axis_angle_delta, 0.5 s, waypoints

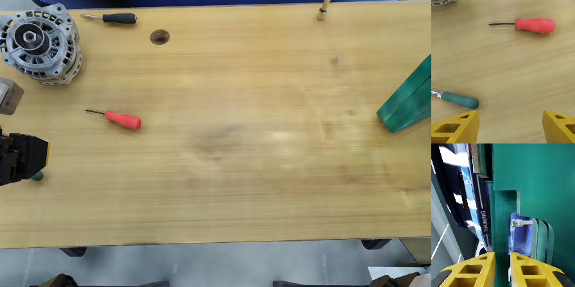R 393 -481 189, 97 22 -3, -3 0 -100, 11. L 241 303 171, 48 -12 -87, -23 -97 1, 50. Camera 67 2 578, 40 1 -92, 0 -100 -1

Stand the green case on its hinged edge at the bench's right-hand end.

right position: -0.6 -0.4 -0.4; rotation: 0.77 -0.37 -0.52 1.5; gripper: 0.0
left position: 0.0 0.1 0.0; rotation: 0.32 0.88 0.34 1.0; gripper: 4.9
